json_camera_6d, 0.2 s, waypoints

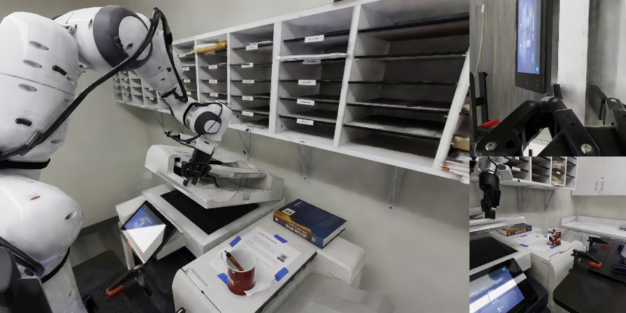R -185 108 935, -43 86 26, 68 12 73, 36. Camera 616, -1 -94 -34
{"arm": {"position": [-0.185, 0.108, 0.935], "rotation": [-0.594, -0.490, 0.638, 0.677, 0.123, 0.725], "gripper": 0.036}}

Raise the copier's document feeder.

{"arm": {"position": [-0.177, 0.079, 0.931], "rotation": [-0.598, -0.478, 0.643, 0.697, 0.085, 0.712], "gripper": 0.050}}
